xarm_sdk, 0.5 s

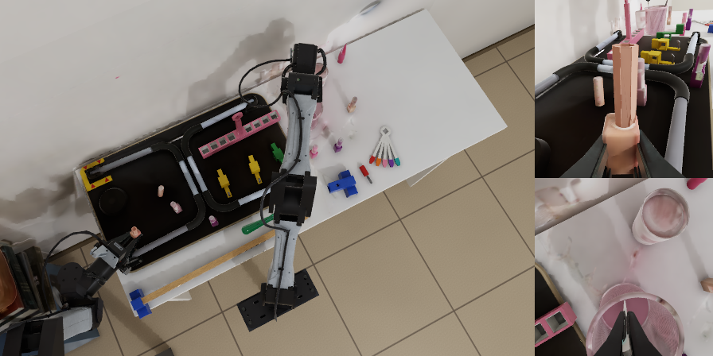R 457 -559 130, 30 -27 -91, -46 -88 11, 2. L 314 10 83, 42 -89 -19, -91 -41 -9, 19. Camera 15 -224 1249, 23 -12 -97, -45 -89 0
right.set_servo_cartesian([457.1, -559.5, 130.0, 173.3, -23.1, -25.2])
right.set_gripper_position(21)
left.set_servo_cartesian([314.2, 10.0, 83.3, -154.5, -77.9, -90.4])
left.set_gripper_position(163)

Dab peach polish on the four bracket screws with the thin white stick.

right.set_servo_cartesian([455.9, -556.5, 141.5, 173.8, -23.3, -25.4])
right.set_gripper_position(0)
left.set_servo_cartesian([314.1, 9.9, 83.1, -154.9, -77.8, -90.1])
left.set_gripper_position(82)
